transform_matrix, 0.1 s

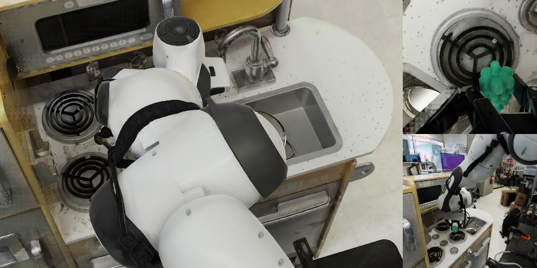R 699 6 126, 7 0 -100, 74 68 5, 41. Camera 1 151 1290, 50 -13 -86, -26 -97 0
matrix: -0.674 0.735 0.067 0.699 0.737 0.676 -0.002 0.006 -0.047 0.048 -0.998 0.126; gripper: 0.041

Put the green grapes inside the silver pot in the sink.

matrix: -0.818 0.569 0.088 0.700 0.571 0.821 -0.007 -0.037 -0.077 0.045 -0.996 0.142; gripper: 0.001
